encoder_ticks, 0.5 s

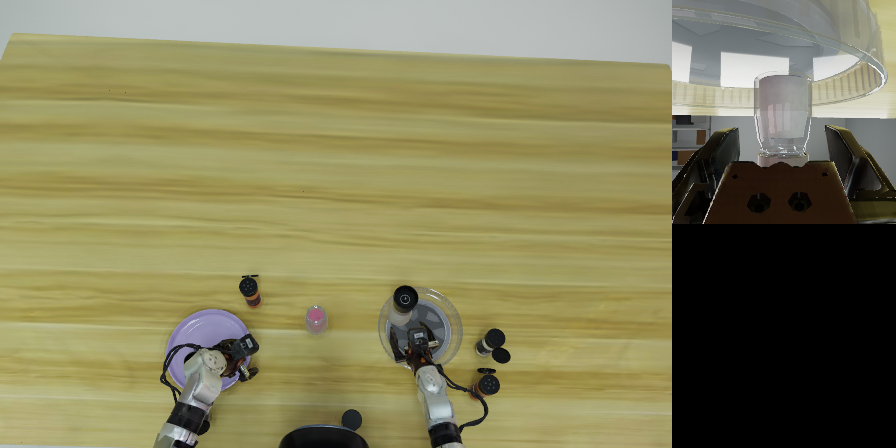R joints -4 -28 17 16 27 7 7, 334 -170 65, 86 23 -46, -25 97 0, 61. L joints -6 44 -17 -5 3 44 -51, 250 185 59, 32 -35 -88, 78 63 3, 61. Camera 21 -2 1218, 44 0 -90, 5 -100 2
2007,1735,2242,2225,2350,2129,2123,61,1980,2552,1857,1986,2085,2545,1467,61

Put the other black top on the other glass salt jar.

2007,1735,2242,2225,2350,2129,2123,61,1872,2732,1806,2059,2106,2544,1285,61
